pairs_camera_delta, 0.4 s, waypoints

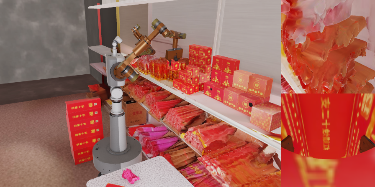R 306 -273 1997, -1 85 53, -91 21 -35, 56. L 90 -515 2481, 63 67 39, 75 -66 -7, 84. Base. Camera 1127, 0 -94 -34

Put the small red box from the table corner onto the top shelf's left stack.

R: position x=+71 y=-6 z=+30 rotation rx=+0.2 ry=+0.4 rz=-0.2 grip=-15 | base forward=+0 left=+0 turn_left=-0.1
